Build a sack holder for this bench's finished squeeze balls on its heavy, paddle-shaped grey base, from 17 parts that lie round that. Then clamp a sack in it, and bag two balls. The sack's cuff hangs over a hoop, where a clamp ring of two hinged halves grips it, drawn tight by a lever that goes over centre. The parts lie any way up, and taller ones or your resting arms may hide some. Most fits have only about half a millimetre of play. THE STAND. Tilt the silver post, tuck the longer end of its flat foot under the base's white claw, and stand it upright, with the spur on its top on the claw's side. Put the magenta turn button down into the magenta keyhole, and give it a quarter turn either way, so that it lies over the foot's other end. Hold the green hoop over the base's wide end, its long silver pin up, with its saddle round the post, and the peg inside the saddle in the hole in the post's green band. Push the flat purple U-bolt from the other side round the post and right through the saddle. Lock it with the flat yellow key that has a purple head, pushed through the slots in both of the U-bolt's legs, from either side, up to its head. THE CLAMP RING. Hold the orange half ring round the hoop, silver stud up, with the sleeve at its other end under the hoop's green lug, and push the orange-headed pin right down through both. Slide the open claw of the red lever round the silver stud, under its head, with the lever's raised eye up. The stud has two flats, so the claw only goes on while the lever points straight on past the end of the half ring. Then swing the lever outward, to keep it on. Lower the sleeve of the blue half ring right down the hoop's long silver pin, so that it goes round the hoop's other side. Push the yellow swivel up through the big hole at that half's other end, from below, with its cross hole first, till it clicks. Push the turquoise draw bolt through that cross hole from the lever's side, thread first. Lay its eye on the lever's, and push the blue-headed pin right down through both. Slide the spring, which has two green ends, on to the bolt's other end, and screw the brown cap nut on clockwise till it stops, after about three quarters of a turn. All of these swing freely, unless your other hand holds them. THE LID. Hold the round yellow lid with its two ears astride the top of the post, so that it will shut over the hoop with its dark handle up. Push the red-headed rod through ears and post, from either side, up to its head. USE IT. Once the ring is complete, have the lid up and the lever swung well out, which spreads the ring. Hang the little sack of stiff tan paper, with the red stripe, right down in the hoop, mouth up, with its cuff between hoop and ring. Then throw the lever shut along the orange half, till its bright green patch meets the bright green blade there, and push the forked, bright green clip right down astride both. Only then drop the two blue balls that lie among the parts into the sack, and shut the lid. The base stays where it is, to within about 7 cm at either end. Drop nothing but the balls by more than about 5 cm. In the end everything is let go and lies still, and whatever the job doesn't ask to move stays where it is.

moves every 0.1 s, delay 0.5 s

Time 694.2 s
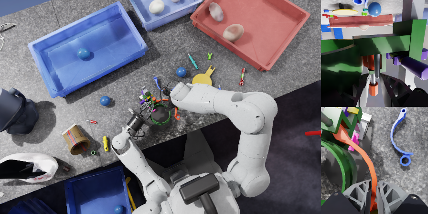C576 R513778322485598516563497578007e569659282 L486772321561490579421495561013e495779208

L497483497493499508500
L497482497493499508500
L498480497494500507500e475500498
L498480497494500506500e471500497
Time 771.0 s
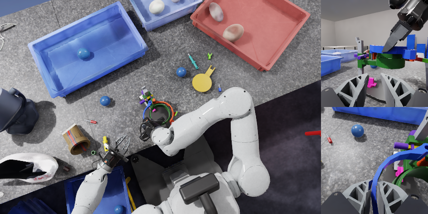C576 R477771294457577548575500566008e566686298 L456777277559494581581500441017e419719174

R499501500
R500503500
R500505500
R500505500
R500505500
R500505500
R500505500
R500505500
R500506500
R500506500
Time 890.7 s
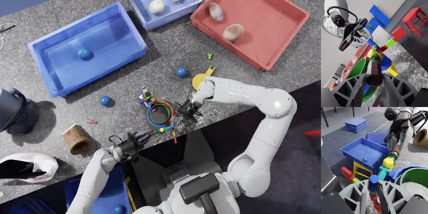C576 R514770289441553439427496568013e605686295 L485774280584517552518581445023e418718181

L501500500518500506490
L500500500518500506490
L500501500518500507490
L501500500518500507490
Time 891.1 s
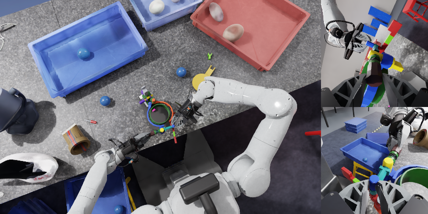C576 R514770289441553439427496568013e605686295 L485773280583510555509595469023e418720181

L501500500518500507490
L501501500518501507490
L501500500518501507490
L501500500519501506490
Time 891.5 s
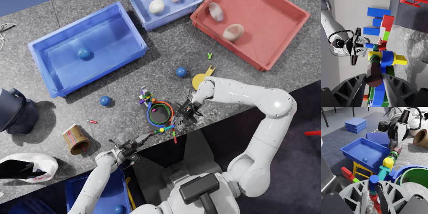C576 R514770289441553439427496568013e605686295 L485773280582504557501600493023e418722182

L501500500519501506490
L501501500518500507490
L501500500518500507490
L501500500519501507490
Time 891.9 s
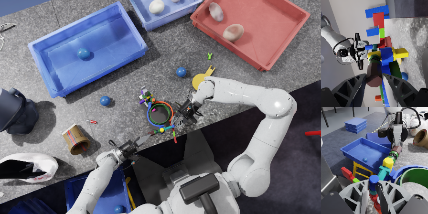C576 R514770289441553439427496568013e605686295 L485773280583496556489596524023e418725184

L501500500519501507490
L501500500518500507490
L501500500518500507490
L501500500519501507490
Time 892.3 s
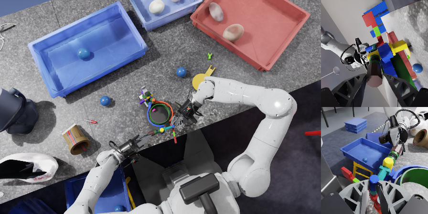C576 R514770289441553439427496568013e605686295 L485773280584489554480585549023e419727188

L501500500519501507490
L501500500519501507490
L501500500519501507490
L501500500519500507490
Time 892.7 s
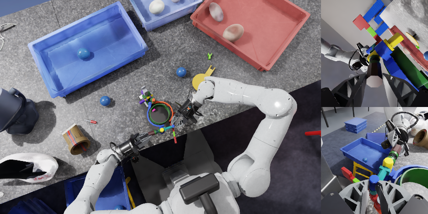C576 R514770289441553439427496568013e605686295 L486773280585483549472565570023e419730191

L501500500519500506490
L501500499519501506490
L501500500519501507490
L501500500519501507490
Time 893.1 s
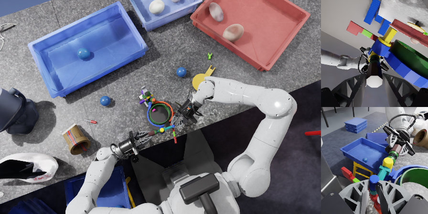C576 R514770289441553439427496568013e605686295 L486772280588480544468543584023e420732194

L501500500519500507490
L502500500519500507490
L502500500518501507490e504510500
L501500500518501507490e505512499
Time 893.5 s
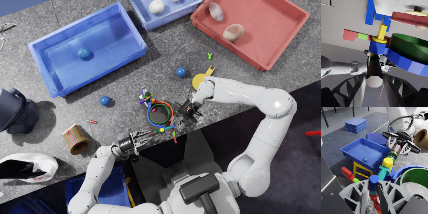C576 R514770289441553439427496568013e605686295 L486773279590477536466511593023e421734198

L501500500519500506490
L501500500520500507490
L501500500511500504490
L500499500503499499490
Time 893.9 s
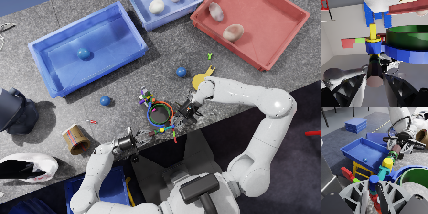C576 R514770289441553439427496568013e605686295 L486773279593477530466485593023e422736200

hold
hold
hold
hold
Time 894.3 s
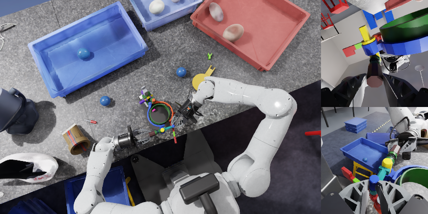C576 R514770289441553439427496568013e605686295 L486773279595480524470458586022e425742199

L501500500500501500514
L501500500500501500511
L500500500500500501508
L498500501
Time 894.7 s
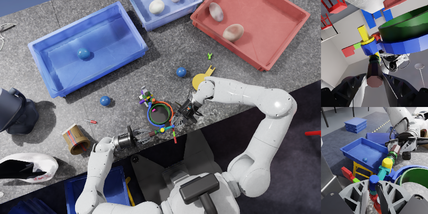C576 R514770289441553439427496568013e605686295 L486773279595479524469458585022e425744198

L498500500
hold
L499500501493499497500
L499499501486499494500
L500500500484500494500
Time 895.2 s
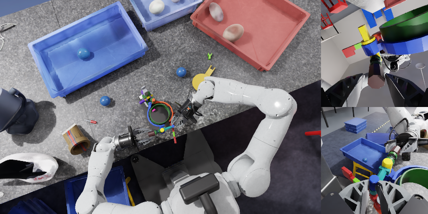C576 R514770289440553439427496568013e605686295 L487773279595479523470458585032e425744198

L501501499484500494500
L501501500485499494500
L501501499485500495500
L500501499484500495500
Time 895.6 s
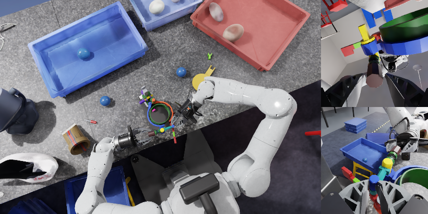C576 R514770289440553439427496568013e605686295 L486772279594478526468468589032e425743197

L500500500484500494500e499499491
L501500500485500494500e499499492
L501500500485499494500
L500501500484499495500
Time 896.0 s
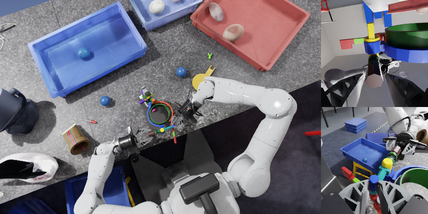C576 R514770289440553439427496568013e605686295 L487772279592476531466492594032e424742195

L500501499484500495500
L500500499485500494500
L500500500485500494500
L501501500484500495500
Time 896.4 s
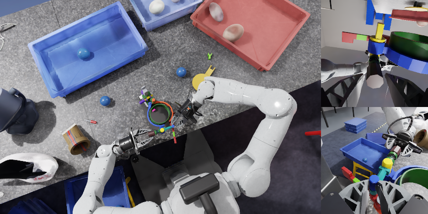C576 R514770289440553439427496568013e605686295 L487772280590476538466517592032e424741192

L501501500484499495500
L500500500485499495500
L500500499485500495500
L500500499485500494500
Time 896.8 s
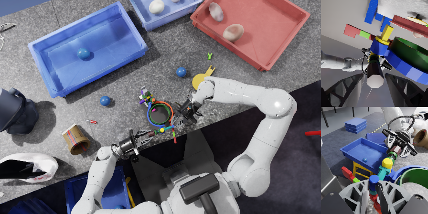C576 R514770289440553439427496568013e605686295 L486772280588478543468541585032e423739190

L501500500485500494500
L501501500484500495500
L500500500485500495500
L500500499485500495500
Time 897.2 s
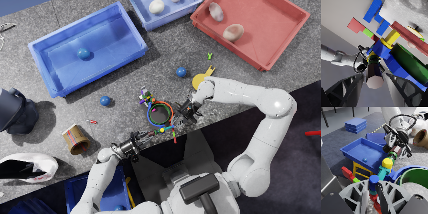C576 R514770289440553439427496568013e605686295 L486773280586482549472563573032e422736187

L501500499485500495500
L501500500485500495500
L501500500484500495500
L500500499485500495500
